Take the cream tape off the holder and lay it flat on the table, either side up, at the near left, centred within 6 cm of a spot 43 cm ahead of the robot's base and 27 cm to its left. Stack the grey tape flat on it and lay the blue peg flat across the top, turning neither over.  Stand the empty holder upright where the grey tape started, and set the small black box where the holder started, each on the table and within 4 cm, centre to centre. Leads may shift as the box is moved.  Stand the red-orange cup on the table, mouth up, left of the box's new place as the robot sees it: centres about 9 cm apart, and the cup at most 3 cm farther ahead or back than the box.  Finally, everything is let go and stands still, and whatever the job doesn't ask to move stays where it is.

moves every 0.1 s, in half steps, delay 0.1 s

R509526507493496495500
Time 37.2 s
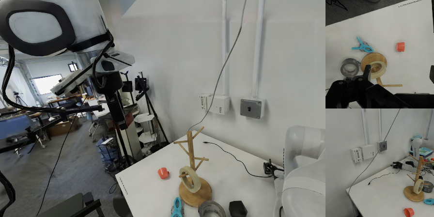C519 R461542349501598522469479593086e354472281

R517552512487490487500
R524578518480484482491
R528594521478482478491
R528594521478480478493
R528594521477480476495
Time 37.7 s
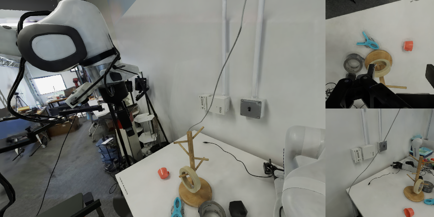C519 R464554352509599513462492592077e356471284

R530592521477480474495
R528586519479480474500
R528586519479482474495
R530586519479482472495
R530578515481486474500
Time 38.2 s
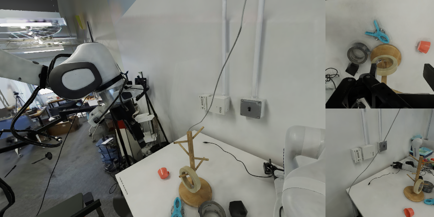C519 R469571356524597501450511586067e362469290

R530580515481484472495
R532582515481484472495
R528572513483486474500
R528576517485484473500
R530578519485482469500
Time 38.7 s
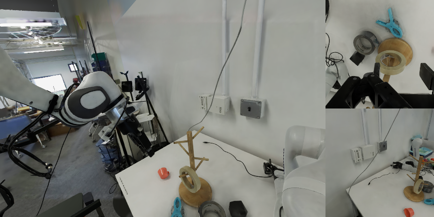C519 R474585359541591493444531577062e370469299

R526568517487486475500
R524574520489486475493
R529578525489484473493
R529564525491486475495
R534570533493484475500
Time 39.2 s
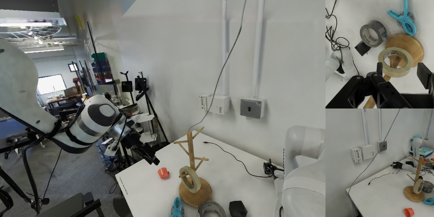C519 R477599361558581489443549566055e382469307

R540574536493484471500
R540566534493486473500
R540574536495486472500
R540578540495484470500
R536572538495486470500
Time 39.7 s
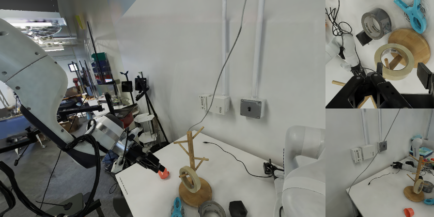C519 R483612363572569491446563556055e399474313

R533578543497484470500
R533582545497482468500
R531576543497484470500
R530576539497484474500
R530570535499486476500
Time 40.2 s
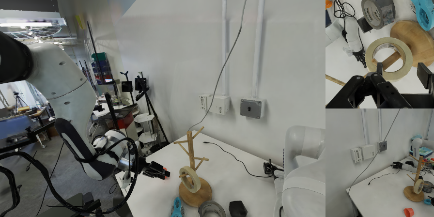C519 R487625368584554497454575547055e416484320

R531562529500488478500
R527552523500490480500
R522538520501494486500
R520528520501494488500
R522518518501496490500
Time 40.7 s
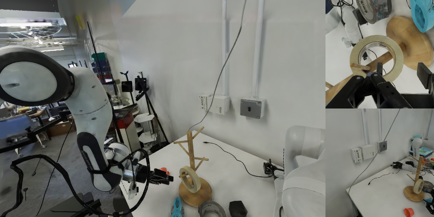C519 R490635371589545501459580543055e426494326

R522514516501496490500
R520514514501496492500
R519514512501496492500
R517516512501496492500
R515512510503496492500
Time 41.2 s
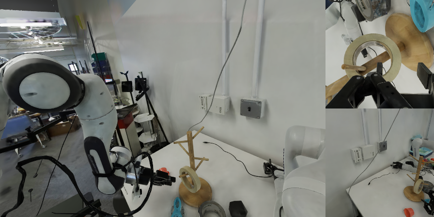C519 R493638372591542503461582542055e429498328

R513508511503496494500
R509504509502498496500
R509500507
R507496507
R507496507
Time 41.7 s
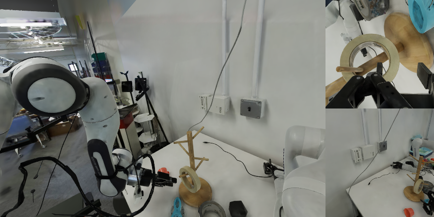C519 R494639372591541504461582542055e431500329

R505496506
R505496506
R505498506
R505498506
R505498506
R505496506
R507496505
R505498506
R504498504
R504498502
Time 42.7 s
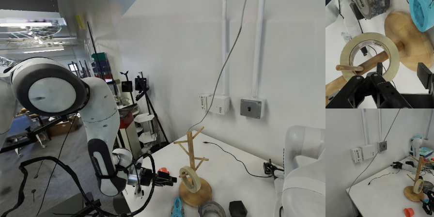C519 R494639373591540504462582542055e430500330

R504498502
R504498502
R502498504
R502498504
R502498504
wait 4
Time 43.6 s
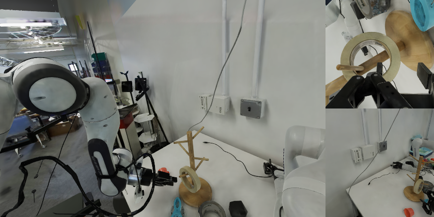C519 R494639373592540504462583542055e430500330

hold
hold
hold
R520510500500496500500
R536516500
R546522499500496502500
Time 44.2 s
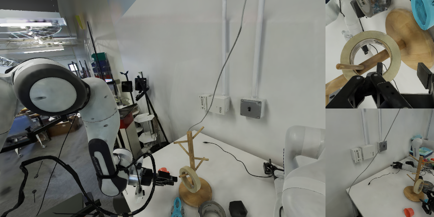C519 R496639373592539506463583542055e431501330

R544524499
R536524502501496506500
R530522503501496506500
R524520501499498506500
R522518498499498506500
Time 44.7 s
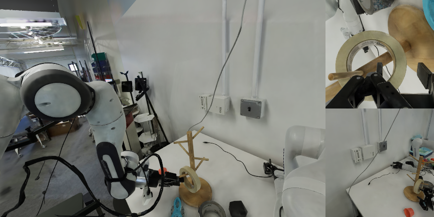C519 R503642374592538508463583541055e433504330

R520516498499498506500
R520516498499498506500
R520516496499498508500
R516514496499498508500
R510512495499500506500
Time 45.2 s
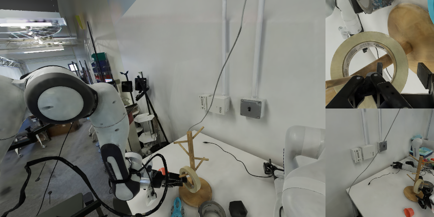C519 R507643374592538509462583540055e435505330

R506508495499500506500
R502508496499500506500
R500508496499500506500
R500506496499500506500
R502506496499500506500
R502506496499500506500
R502506496499500506500
R500506496499500506500
R500506496499500506500
R502504496
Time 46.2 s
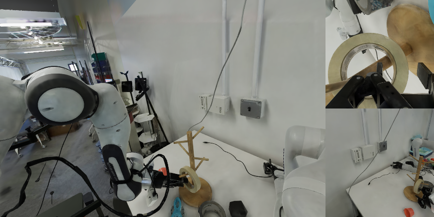C519 R507644374592539509461583541055e435506330

R502504498
hold
hold
hold
hold
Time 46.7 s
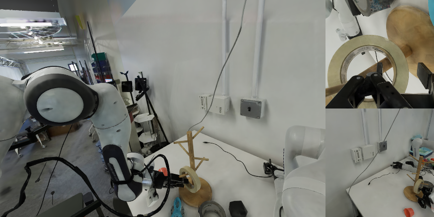C519 R508644373591540509460582541055e436506329

hold
hold
hold
hold
hold
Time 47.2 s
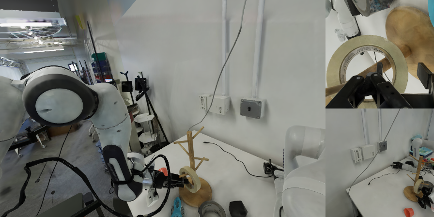C519 R507644374591541509459582540055e436506329

hold
hold
R498498500500500500460
R498500500500500500460
R498500500500500500460
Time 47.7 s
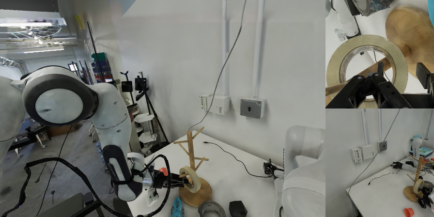C519 R507644374591541509459582540047e436506328

R500500498500500500460
R500500498500500500467
R500500498500500500477
R500500498500500500477
R500500498500500500477
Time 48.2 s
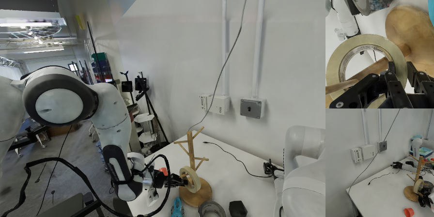C519 R507644374591541509459582540022e436505328

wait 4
R493480493
R485462488
R469450475
R454440463
R436432450
R425430441
R423430440
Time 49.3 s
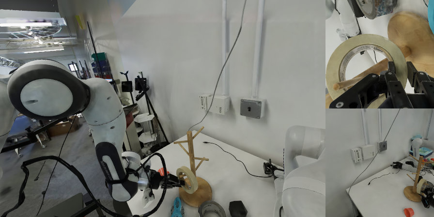C519 R501640369590543510457582538022e432499326

R419430438502504496490
R417430438502506496490
R415430437502508496490
R439438452503506494490
R438450482496510502490
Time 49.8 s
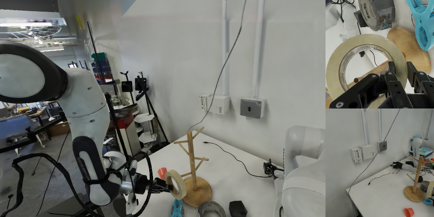C519 R486635360589546509455581537022e424490324

R433462509487516513490
R440470522487514513490
R438474543484512520490
R439482553480514524490
R456486543484512520490
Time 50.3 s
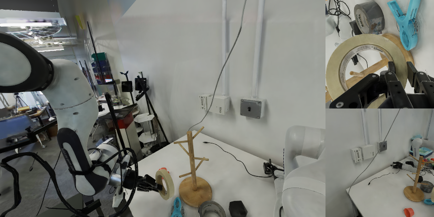C519 R474634363582557497447578534022e417486324

R455488551482512522490
R447494552481514526490
R456494541482512522490
R451496551483512526490
R443502554481514530490
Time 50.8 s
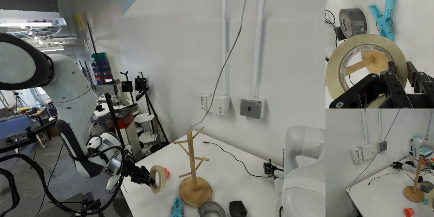C519 R465634372571569485436571530022e414485327

R454504543484512524490
R447508550483514528490
R439516551481516532490
R450514541483514526490
R447514548483514528490
